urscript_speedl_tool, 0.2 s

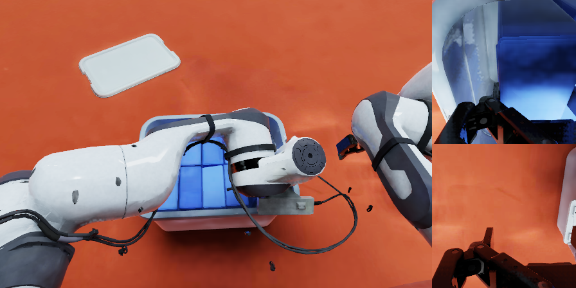R 391 616 373, -4 99 10, -100 -3 -4, 87. L 147 712 355, -6 94 34, -100 -5 -5, 71. Camera 980, 0 83 56, 100 0 0

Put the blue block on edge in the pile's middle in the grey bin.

speedl(in_tool([0.000, 0.000, 0.000, 0.00, 0.00, 0.00]), a=5) # right
rq_move(1) # right
speedl(in_tool([0.054, -0.009, 0.148, -0.01, 0.00, 0.00]), a=5) # left
rq_move(166) # left
